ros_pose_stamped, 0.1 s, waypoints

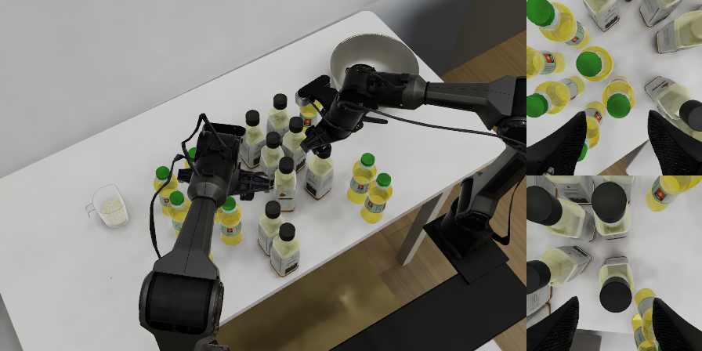R 253 -118 203, 24 4 -97, 11 -99 -1, 58. L 247 114 207, 19 -12 -97, -60 -80 -2, 58. Camera -248 323 1150, 45 -26 -86, -50 -87 0
right_pose: {position: {x: 0.2530, y: -0.1179, z: 0.2029}, orientation: {x: -0.991, y: -0.055, z: -0.123, w: 0.011}}
right_gripper: {position: 0.0575}
left_pose: {position: {x: 0.2465, y: 0.1139, z: 0.2074}, orientation: {x: 0.943, y: -0.314, z: 0.111, w: 0.025}}
left_gripper: {position: 0.0577}

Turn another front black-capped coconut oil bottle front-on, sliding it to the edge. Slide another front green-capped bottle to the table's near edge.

right_pose: {position: {x: 0.2552, y: -0.1167, z: 0.2048}, orientation: {x: -0.992, y: -0.049, z: -0.120, w: 0.007}}
right_gripper: {position: 0.0584}
left_pose: {position: {x: 0.2469, y: 0.1156, z: 0.2064}, orientation: {x: 0.943, y: -0.315, z: 0.105, w: 0.033}}
left_gripper: {position: 0.0582}
